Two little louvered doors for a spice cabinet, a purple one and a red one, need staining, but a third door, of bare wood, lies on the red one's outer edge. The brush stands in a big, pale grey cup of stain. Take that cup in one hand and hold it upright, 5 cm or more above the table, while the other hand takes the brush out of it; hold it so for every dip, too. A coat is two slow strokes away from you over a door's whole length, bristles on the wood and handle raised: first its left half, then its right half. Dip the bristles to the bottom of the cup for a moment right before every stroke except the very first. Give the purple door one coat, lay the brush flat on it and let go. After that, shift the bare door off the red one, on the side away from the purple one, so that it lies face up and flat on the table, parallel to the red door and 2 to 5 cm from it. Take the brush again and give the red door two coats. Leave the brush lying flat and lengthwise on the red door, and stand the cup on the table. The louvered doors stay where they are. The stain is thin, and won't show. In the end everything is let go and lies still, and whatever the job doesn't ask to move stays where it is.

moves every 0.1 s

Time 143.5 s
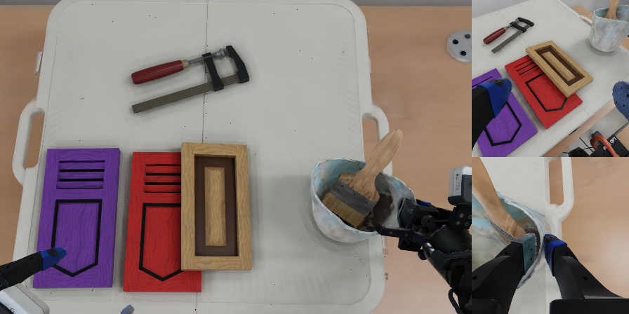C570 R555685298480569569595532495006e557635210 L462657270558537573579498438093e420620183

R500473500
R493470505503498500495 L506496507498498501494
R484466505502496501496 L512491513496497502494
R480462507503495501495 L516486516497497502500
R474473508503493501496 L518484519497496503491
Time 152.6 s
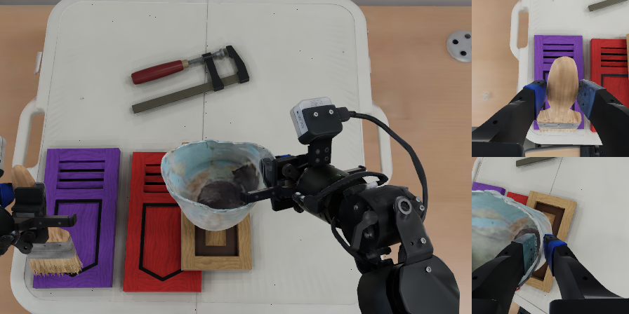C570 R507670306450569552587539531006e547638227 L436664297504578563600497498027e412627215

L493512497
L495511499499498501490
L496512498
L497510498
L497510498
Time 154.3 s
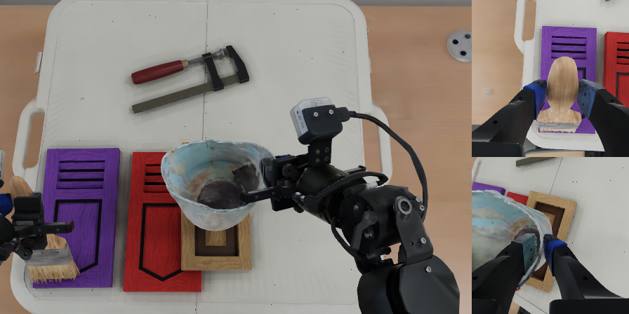C570 R507670306450569552587539531006e547638227 L433673297501579562600498500027e415629214

L500507506499502501500
L500501514501501500500
L500500517502500500500
L501498518
L502498518503500500500
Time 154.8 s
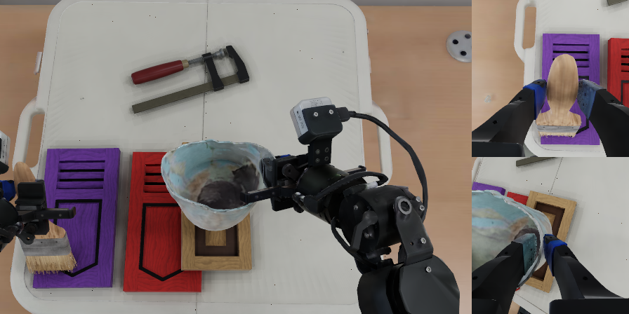C570 R507670306450569552587539531006e547638227 L433674302501578562600499499027e416631218

L501497519503500500500
L501498518503500500500
L501497519503500500500
L502497520503500499500
L502497520504500499500
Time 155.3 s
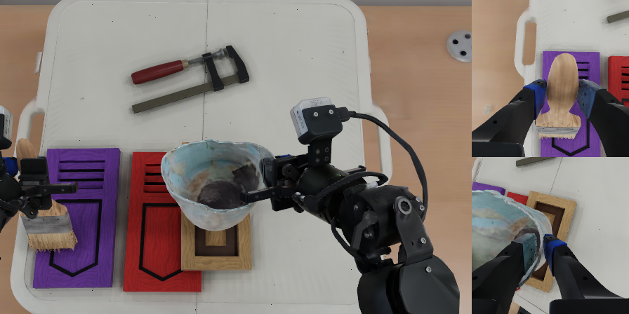C570 R507670306450569552587539531006e547638227 L432674310501577564600499500027e419632224

L501496520504500500500
L501497519503501500500
L502496520503501500500
L501497519503500500500
L502497519504500500500
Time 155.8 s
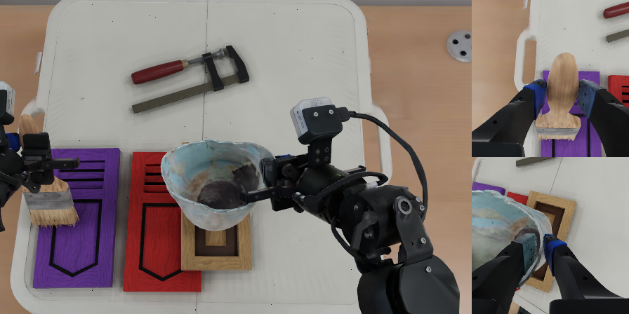C570 R507670306450569552587539531006e547638227 L432673318501574567600499499027e421632230

L502497519503500500500
L502497519503500500500
L502496520504500500500
L501496519503500500500
L502496519503500500500
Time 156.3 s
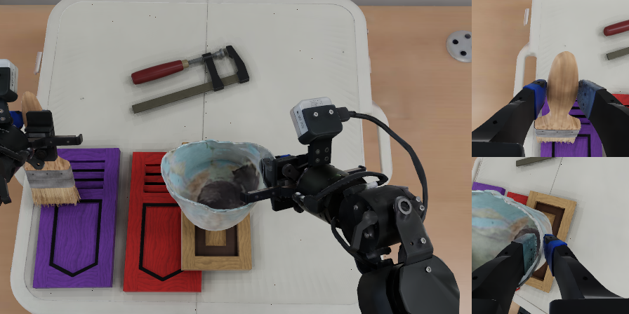C570 R507670306450569552587539531006e547638227 L432673326500572569600500500027e425632237

L501496520504500500500
L502496520503501499500
L501496519503500500500
L501496520504500500500
L502496519503501500500
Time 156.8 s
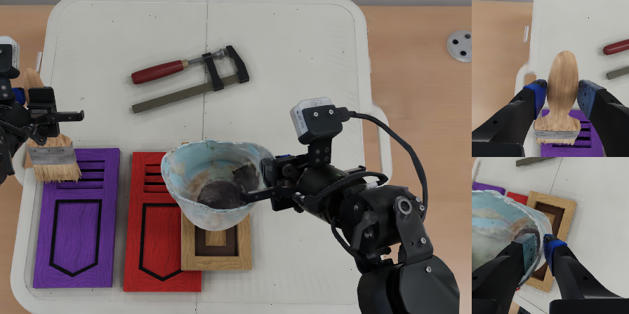C570 R507670306450569552587539531006e547638227 L432673335501570572600499499027e428630244

L502496519503500500500
L501496520503500500500
L502496519503500500500
L501496519503500500500
L502496519503500500500
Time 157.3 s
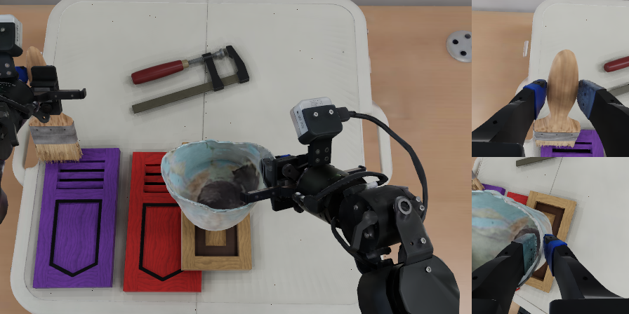C570 R507670306450569552587539531006e547638227 L432673342501568573600499500027e432626250

L501490516
L502484512
L501472507
L502465502
L501473503503501500500
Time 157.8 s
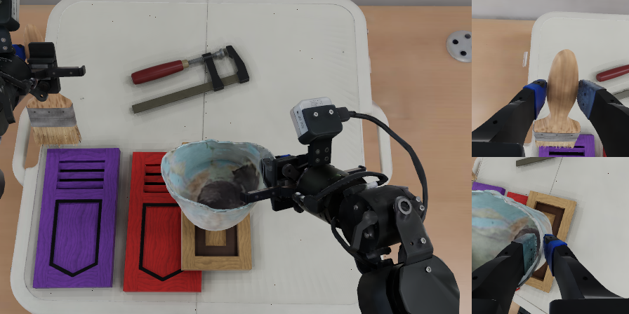C570 R507670306450569552587539531006e547638227 L433664346501567574600499499027e432624253

L498487502
L500498500
hold
L500498501
L500497501
L500498501
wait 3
L511488494502504499500
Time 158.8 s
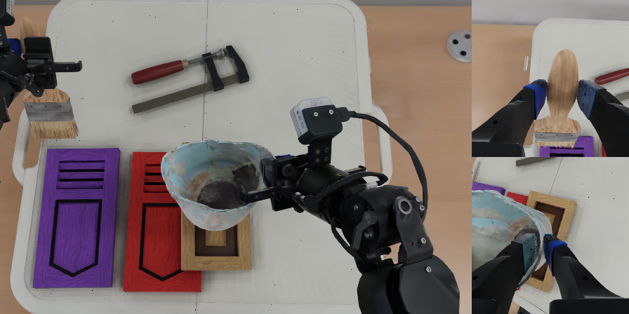C570 R507670306450569552587539531006e547638227 L434661346502566575600499498027e431624252

L523476488504508499500
L534464484507512499500
L539460480508514498500
L540458478508515498500
L539458478508514499500
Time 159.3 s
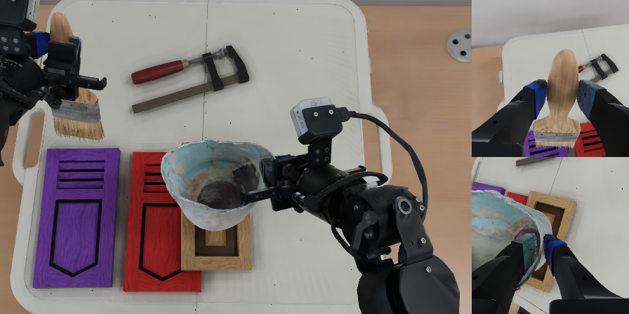C570 R507670306450569552587539531006e547638227 L451644336521558579597497477027e426627245

L539457478508514499500
L540457477508515498500
L540460475509515498500
L542463474508515498500
L539474476506513498500
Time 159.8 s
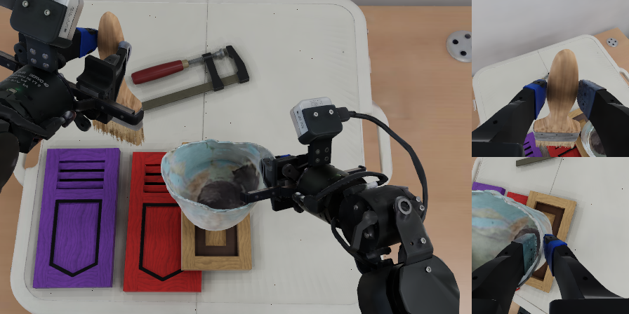C570 R507670306450569552587539531006e547638227 L468626325541548578589498455027e424628243

L535482481505510498500
L534487482504509498500
L525491487502507499500
L526494487502506499500
L531495484502507498500
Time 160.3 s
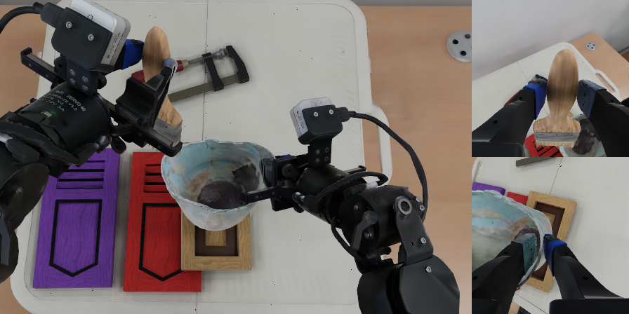C570 R507670306450569552587539531006e547638227 L483620316552542574582499443027e427629243

L538494480503509498500
L526496487502506499500
L522509488502506498500e511510493
L523521488502505498500e510514486
L526526486500506498500
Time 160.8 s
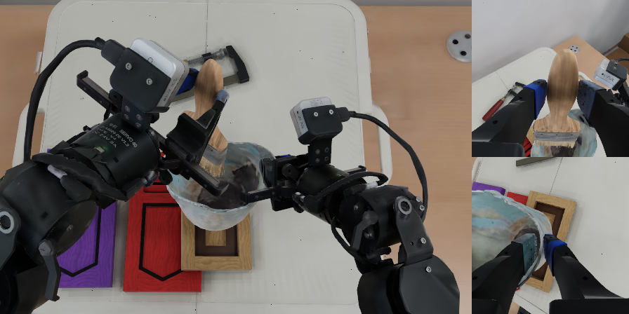C570 R507670306450569552587539531006e547638227 L495623310561538570576500435027e431633241

L517530491500504499500
L506534497
L501542499
L501530499
L500529499
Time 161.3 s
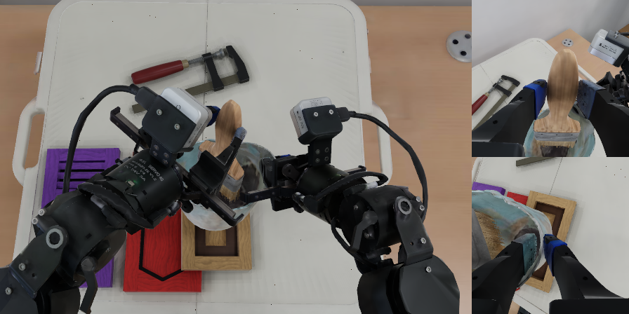C570 R507670306450569552587539531006e547638227 L498638308563537569574499433027e431636234

L501528501
L501531499
L501526499
L501519499
L501515500
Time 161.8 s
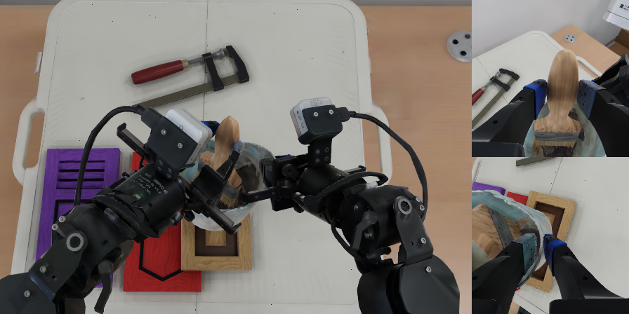C570 R507670306450569552587539531006e547638227 L498649308562537569574500433027e431637231

L502513499
L502510500
L503508499
L503507499
L503505499
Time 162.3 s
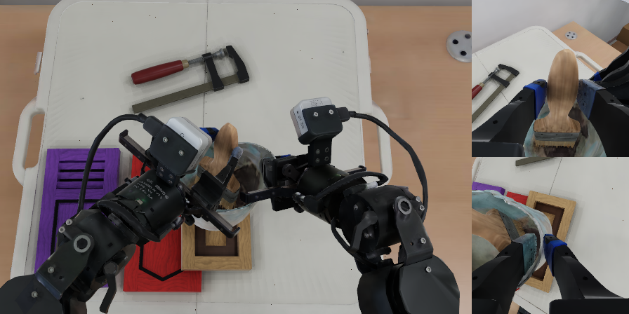C570 R507670306451570552587538531006e547638227 L498653308562537569574500433027e431638230

L503503499
L503502499
L502502498497501502500
L502502497494501505500
L500502497490501508500
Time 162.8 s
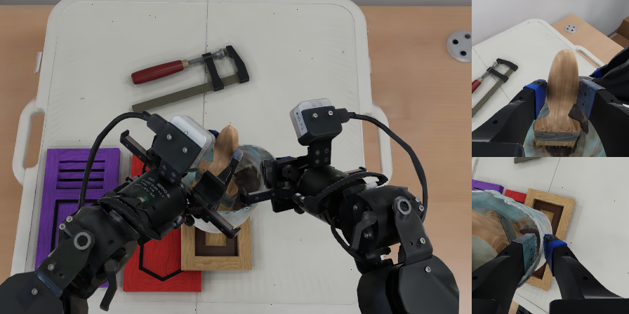C570 R507671306451570551587538531006e547638227 L498654308561544566574499432027e432637231

R499498502 L499501497489500509500
R499498502 L499500498491500509500e507499511
R500498501 L499500498492500508500
L499500499495500504500
hold
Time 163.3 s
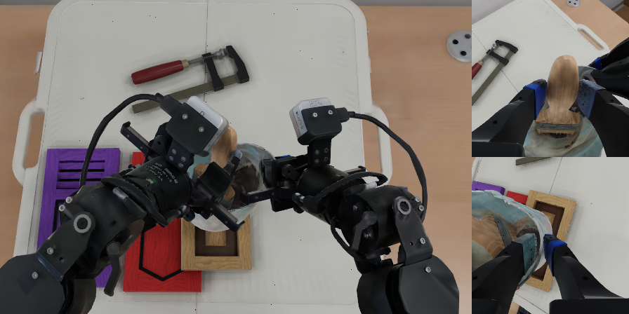C570 R507670306451570552587538531006e547638227 L497654307555558560574500433027e434637236

hold
hold
hold
hold
hold
hold
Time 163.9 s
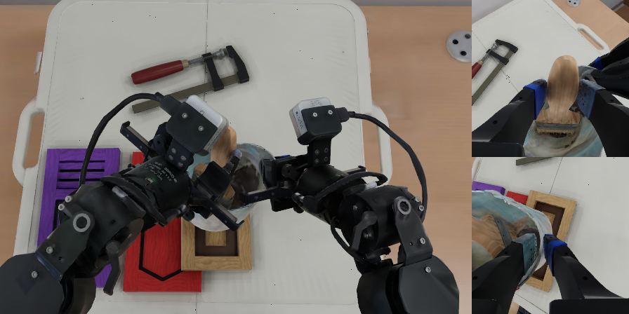C570 R507670306451570552587538531006e547638227 L497654307555558560574500433027e434636236

L502483500502499499500
L503466502504499498500
L505447503505500496500
R500503499 L504436506506499496500
R500503499 L502431506506499497500
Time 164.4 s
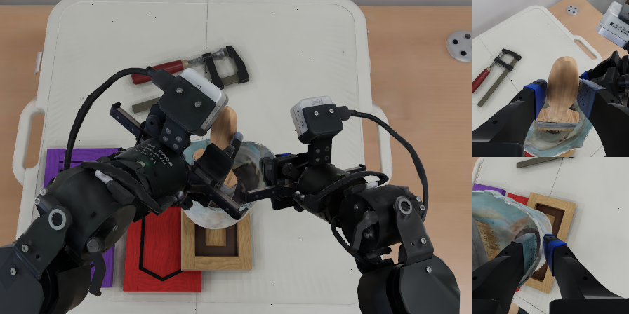C570 R507669307451569553587538531006e547638227 L497637307554558561575499434027e435634241

R500502499 L501432504505500498500
L487449500503495500500
R500502499 L474467496500490501500
L476481495499491501500
L473491497500490502500e474487500
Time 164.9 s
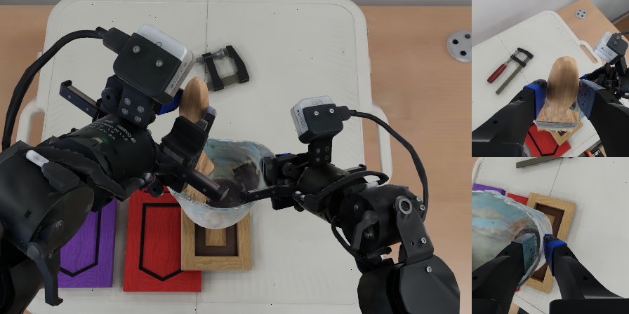C570 R507670307451569553587538531006e547638227 L489621304547561564582498442027e434628249

L468501494499489503500e467487495
L466505494498489504500
L470511494498489503500
L471517495497489502500
L470521494497488503500e475494481
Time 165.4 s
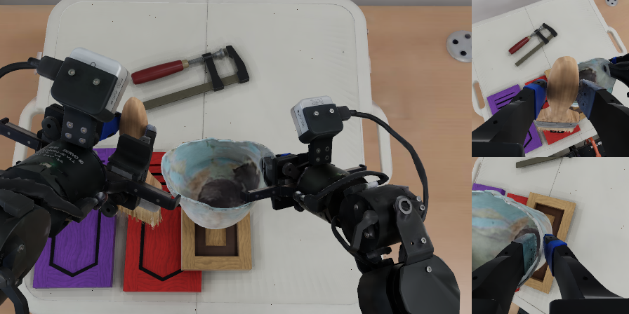C570 R507670307451569553587538531006e547638227 L474627301530568567591499460027e423626244

L473524496498489502500e477495480
L476527497499491503500
L479530497497490502500
L486518499499494501500
L487519500499494501500
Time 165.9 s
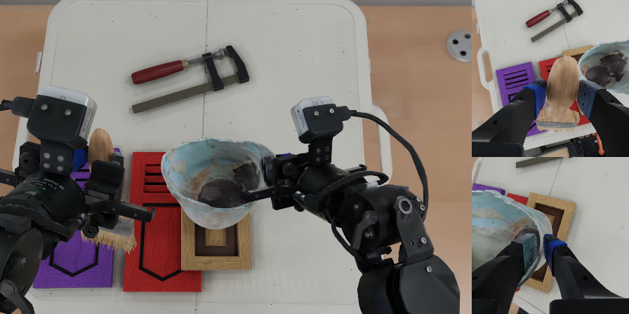C570 R507670307451569553587538531006e547638227 L464640299519573566596500473027e416626235

L482525500500492501500
L478531499498490502500
L484520499499493502500e505510484
L485519501500494502500e508512484
L484525499499492500500
